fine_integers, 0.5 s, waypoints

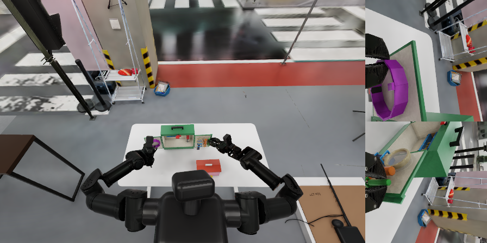R 546 -159 184, 67 62 -42, 68 -73 0, 11. L 517 327 162, 75 27 -60, 14 -96 -26, 4. Camera -114 14 1263, 62 3 -79, 2 -100 -2
54635,-15892,18387,-21957,-8635,-14055,1075,51684,32736,16194,-25742,-244,-12034,351

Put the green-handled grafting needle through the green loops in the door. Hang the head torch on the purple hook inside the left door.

54526,-15785,18000,-21976,-8584,-13986,0,51673,32747,16204,-25732,-240,-12049,0
